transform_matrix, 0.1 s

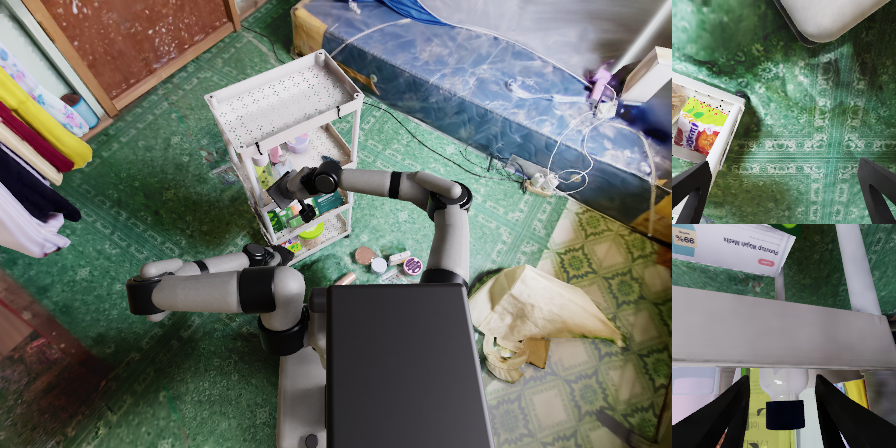R 413 218 595, 44 53 -73, -76 65 1, 41. L 245 241 358, 1 3 -100, -83 55 1, 89. Camera -161 43 1494, 46 0 -89, 0 -100 0
right matrix: -0.476 -0.763 0.436 0.413 -0.547 0.646 0.532 0.218 -0.688 0.015 -0.726 0.595; gripper: 0.041
left matrix: -0.553 -0.833 0.009 0.245 -0.833 0.553 0.031 0.241 -0.031 0.010 -0.999 0.358; gripper: 0.089

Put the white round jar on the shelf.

right matrix: -0.467 -0.763 0.447 0.413 -0.541 0.646 0.538 0.219 -0.699 0.010 -0.715 0.599
left matrix: -0.553 -0.833 0.009 0.245 -0.833 0.553 0.031 0.240 -0.031 0.010 -0.999 0.358
